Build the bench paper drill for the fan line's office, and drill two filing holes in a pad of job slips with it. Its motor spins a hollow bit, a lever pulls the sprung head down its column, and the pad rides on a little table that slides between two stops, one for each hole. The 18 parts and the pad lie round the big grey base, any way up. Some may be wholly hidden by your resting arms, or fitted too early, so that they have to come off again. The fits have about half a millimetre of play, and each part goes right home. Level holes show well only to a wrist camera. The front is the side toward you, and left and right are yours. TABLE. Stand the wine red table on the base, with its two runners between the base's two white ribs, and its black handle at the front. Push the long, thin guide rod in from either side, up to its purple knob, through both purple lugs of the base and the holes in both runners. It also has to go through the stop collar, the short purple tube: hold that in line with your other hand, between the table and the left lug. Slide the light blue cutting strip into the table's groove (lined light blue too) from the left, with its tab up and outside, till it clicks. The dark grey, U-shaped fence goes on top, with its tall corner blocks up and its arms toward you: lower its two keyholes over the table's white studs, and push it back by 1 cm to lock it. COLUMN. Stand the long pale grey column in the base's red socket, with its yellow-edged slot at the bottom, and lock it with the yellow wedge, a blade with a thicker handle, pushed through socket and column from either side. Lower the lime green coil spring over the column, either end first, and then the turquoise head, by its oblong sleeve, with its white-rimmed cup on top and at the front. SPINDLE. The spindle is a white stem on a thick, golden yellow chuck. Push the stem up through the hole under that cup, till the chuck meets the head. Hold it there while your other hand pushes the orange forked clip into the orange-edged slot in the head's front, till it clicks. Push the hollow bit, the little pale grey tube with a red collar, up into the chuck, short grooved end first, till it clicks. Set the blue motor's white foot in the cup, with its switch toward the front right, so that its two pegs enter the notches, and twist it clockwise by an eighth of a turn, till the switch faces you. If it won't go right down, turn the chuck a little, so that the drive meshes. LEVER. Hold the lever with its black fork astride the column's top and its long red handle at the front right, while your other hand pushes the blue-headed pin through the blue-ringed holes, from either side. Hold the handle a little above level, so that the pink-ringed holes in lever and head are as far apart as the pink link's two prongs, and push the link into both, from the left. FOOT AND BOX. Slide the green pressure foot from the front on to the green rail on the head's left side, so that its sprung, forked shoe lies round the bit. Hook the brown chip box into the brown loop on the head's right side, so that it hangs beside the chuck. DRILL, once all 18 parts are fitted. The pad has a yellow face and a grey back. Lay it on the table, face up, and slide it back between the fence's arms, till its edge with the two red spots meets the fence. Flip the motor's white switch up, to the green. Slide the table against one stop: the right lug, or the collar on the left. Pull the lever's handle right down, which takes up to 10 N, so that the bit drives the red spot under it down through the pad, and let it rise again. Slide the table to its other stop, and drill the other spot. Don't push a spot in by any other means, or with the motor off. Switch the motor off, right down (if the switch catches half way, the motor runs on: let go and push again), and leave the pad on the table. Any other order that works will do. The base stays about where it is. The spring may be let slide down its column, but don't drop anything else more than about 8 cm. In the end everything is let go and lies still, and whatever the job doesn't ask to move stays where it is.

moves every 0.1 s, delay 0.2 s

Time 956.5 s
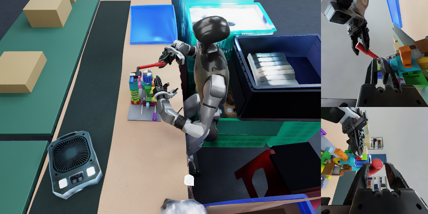C553 R496671445443499418499400502034e557695498 L494683439479480596450586507007e538695368

L496507499497497500494
L496507498497497499494
L496507498497497499494
L496507498497498499494
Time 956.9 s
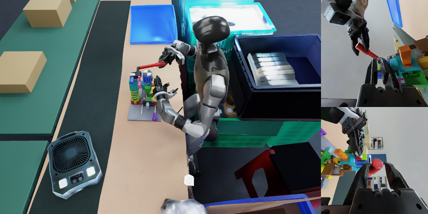C553 R496671445443499418499400502034e557695498 L493683439479479596448585507007e538695369

L496507499497498499494
L496506499497498499494
L497506499497498499494
L497506499497498499494
L497506499497498499494
L496506499497498499494
L496506499497498499514
L496506498497498499511
L497505499498498499507
L499502499
L499502499
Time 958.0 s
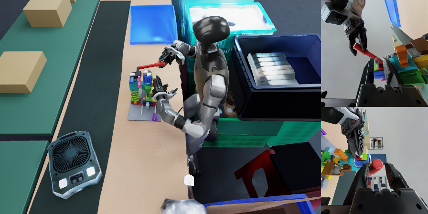C553 R496671445443499418499400502034e557695498 L493684439477482596449586504018e538695368

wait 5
R501502501 L501502494
R501504502 L503503488
R502504503 L504504484
R501505504 L504504483
R501504503 L503503488
